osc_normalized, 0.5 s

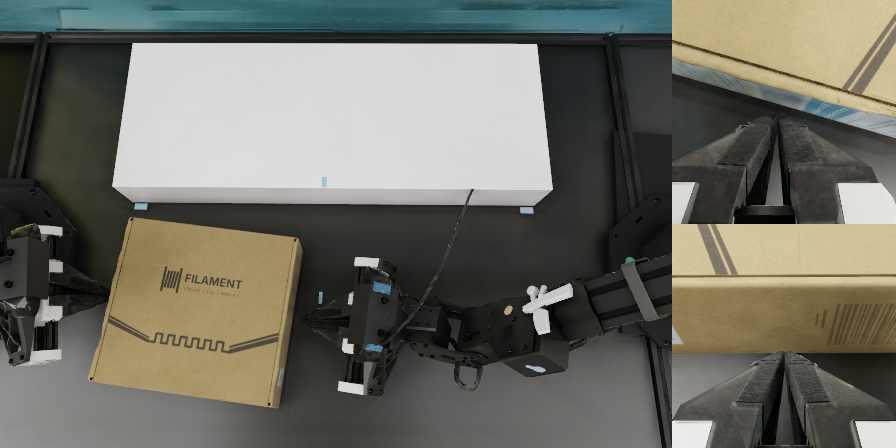R -73 32 40, 11 88 -47, 99 -12 0, 0. L -48 291 46, 9 -62 -78, -99 -17 1, 0. Camera -128 -9 671, 27 2 -96, 2 -100 -2

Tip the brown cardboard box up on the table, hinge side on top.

[0.020, 0.083, 0.001, 0.000, 0.000, 0.000, 0.98, -0.014, -0.074, -0.006, 0.000, 0.000, 0.000, 1.00]
